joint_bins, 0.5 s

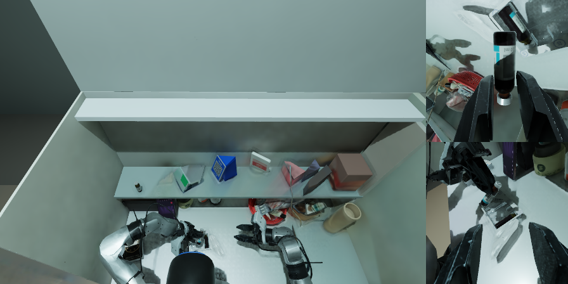R joints -6 -66 -20 -19 65 50 65, 225 -141 149, 22 92 -33, 86 -34 -37, 39. L joints -99 68 -85 -17 38 -47 -17, 236 8 94, 9 -63 -77, 58 66 -47, 17. Camera -44 -37 990, 65 -1 -76, -1 -100 1

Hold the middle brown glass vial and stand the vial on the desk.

75 171 205 166 96 102 158 118 148 147 148 114 196 136 198 9
